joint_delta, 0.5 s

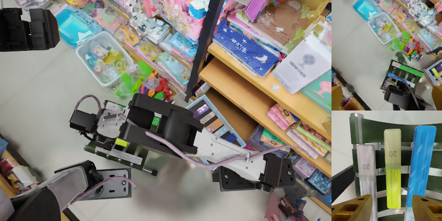R joints 70 152 96 -23 -1 1, 165 228 -158, 5 19 -98, 93 -36 -3, 39. L joints 14 76 99 -83 7 12, 275 277 326, 52 1 -85, 0 -100 -1, 93. Camera -2 27 704, 28 -2 -96, -6 -100 0

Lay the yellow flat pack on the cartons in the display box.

R505512512510505491501 L500500500500500500501
